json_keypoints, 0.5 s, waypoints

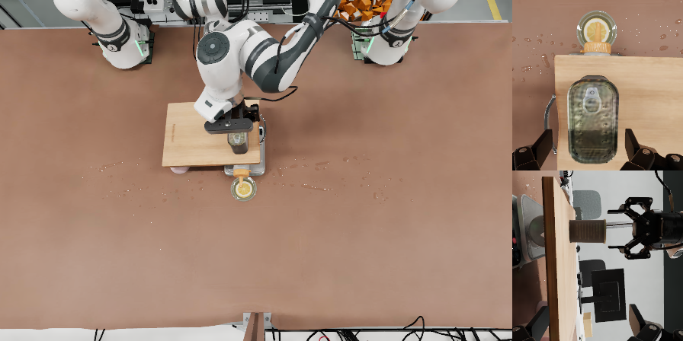R 224 -146 160, 100 0 4, -4 -7 100, 85. L 423 -49 212, -1 5 -100, 2 -100 -5, 80. Camera 853 25 1063, -32 -2 -95, 0 100 -2
{"right": {"points": [104.6, -146.2, 155.1, 226.7, -142.6, 108.0, 222.2, -149.6, 212.5]}, "left": {"points": [424.0, -55.4, 332.2, 424.1, -98.8, 209.7, 422.6, 0.6, 215.0]}}

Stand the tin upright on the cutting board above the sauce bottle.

{"right": {"points": [104.2, -146.4, 156.3, 225.8, -142.6, 107.8, 222.5, -150.3, 212.2]}, "left": {"points": [427.7, -56.3, 432.0, 428.2, -96.7, 308.5, 426.4, 2.5, 316.2]}}
